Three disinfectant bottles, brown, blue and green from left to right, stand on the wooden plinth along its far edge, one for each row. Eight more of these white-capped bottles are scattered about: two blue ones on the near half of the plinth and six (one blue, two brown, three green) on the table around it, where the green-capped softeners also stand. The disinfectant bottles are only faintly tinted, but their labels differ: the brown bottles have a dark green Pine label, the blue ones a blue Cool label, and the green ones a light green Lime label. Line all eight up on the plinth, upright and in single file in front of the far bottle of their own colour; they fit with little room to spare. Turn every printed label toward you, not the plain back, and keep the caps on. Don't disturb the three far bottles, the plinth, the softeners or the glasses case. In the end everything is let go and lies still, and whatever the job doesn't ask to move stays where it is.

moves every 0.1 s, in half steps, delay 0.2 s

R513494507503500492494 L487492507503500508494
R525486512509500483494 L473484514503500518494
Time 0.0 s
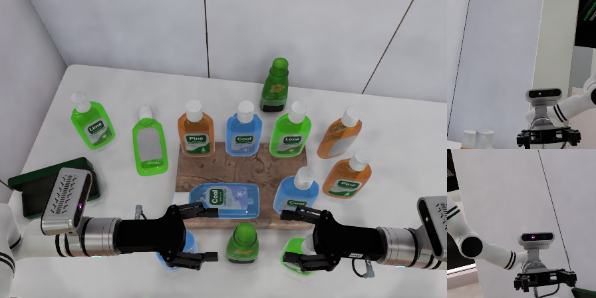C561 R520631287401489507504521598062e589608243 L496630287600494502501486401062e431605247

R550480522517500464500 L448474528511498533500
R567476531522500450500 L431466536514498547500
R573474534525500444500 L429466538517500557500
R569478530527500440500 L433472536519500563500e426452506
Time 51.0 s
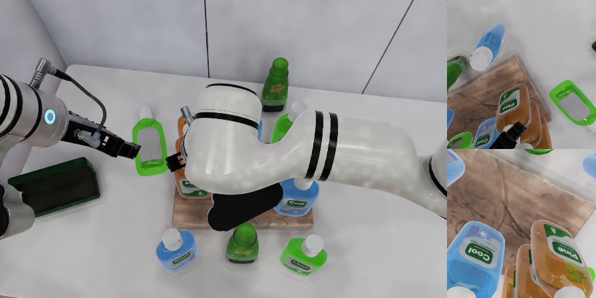C561 R483638323481591538411501454047e551561282 L460609315523590536413502550055e398536255

R520434498500502500500
R556440493500506500509
R583450487502508500509
R615472488500512500506
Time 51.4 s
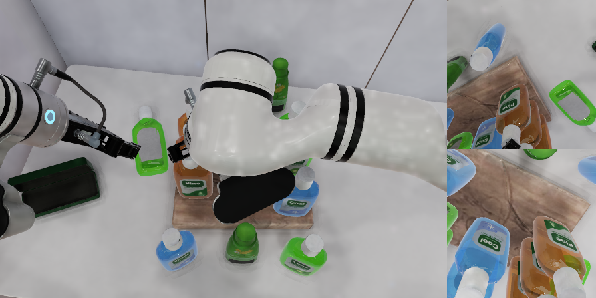C561 R488626322481590538411500454051e557556284 L460609315523590536413502550055e398536255

R625484488500512500500
R631498487498512500500
R625506486498510500500
R607516489500508500500
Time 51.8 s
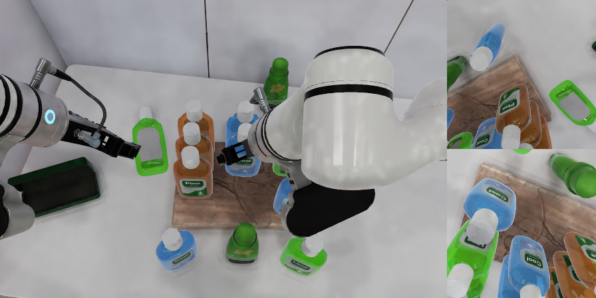C561 R512622317483591539408500460056e576555285 L460609315523590536413502550055e398536255

R586520491500506500500
R556518495
R536516501e533524483
R514510501e515518491
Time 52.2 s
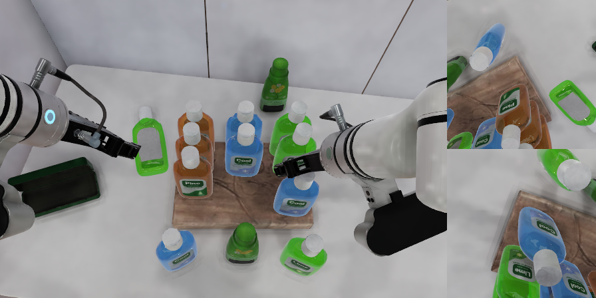C561 R530626314485591539407500464056e592558281 L460609315523590536413502550055e398536255

R504504500
hold
hold
hold
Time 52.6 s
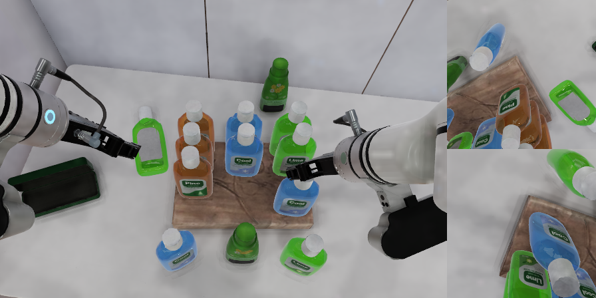C561 R532627314485591539407500464056e596560279 L460609315523590536413502550055e398536255

R498514502500502502490
R498532500500502502490
R500546498500500500494
R498550498
R500540498
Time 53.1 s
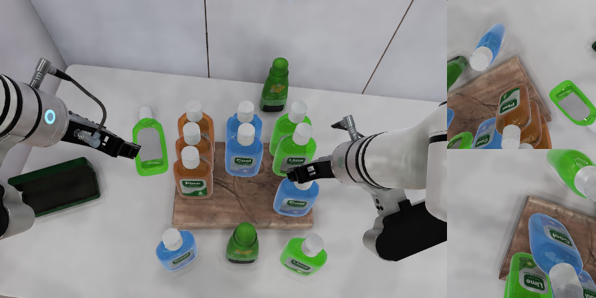C561 R532633315485591540407500464047e596563279 L460609315523590536413502550055e398536255

R500528500
R500512502500502500460
R500504500500500500460
R500500500500500500468
